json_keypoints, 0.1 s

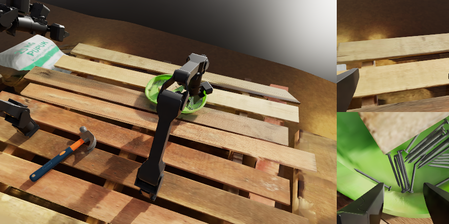R 426 -300 42, -3 1 -100, 77 -64 -3, 37. L 354 305 293, 77 -2 -64, -2 -100 1, 86. Camera -173 -462 807, 54 25 -81, 42 -91 0
{"right": {"points": [429.5, -301.4, 162.1, 403.9, -282.3, 43.0, 447.5, -318.2, 41.3]}, "left": {"points": [261.8, 306.9, 369.7, 353.5, 251.6, 294.0, 355.1, 357.5, 292.6]}}

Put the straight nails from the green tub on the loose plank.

{"right": {"points": [429.2, -301.6, 145.8, 403.3, -282.2, 26.8, 447.5, -318.4, 25.0]}, "left": {"points": [261.8, 306.9, 369.7, 353.6, 251.8, 293.9, 355.0, 357.8, 292.7]}}
